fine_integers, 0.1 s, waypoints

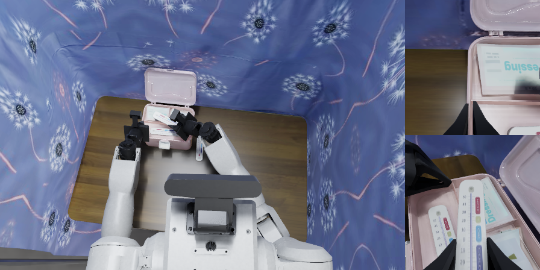R 552 163 174, 40 77 -51, 90 -42 7, 30. L 561 299 134, 80 -6 -60, -7 -100 0, 4. Camera 21 13 1411, 36 2 -93, 4 -100 0
55205,16320,17390,-19759,-13191,-11913,3012,56118,29868,13427,27754,-988,13902,447

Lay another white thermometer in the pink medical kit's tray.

54379,17121,16672,-18685,-15064,-10145,2022,56159,29561,13445,27779,-972,13986,0
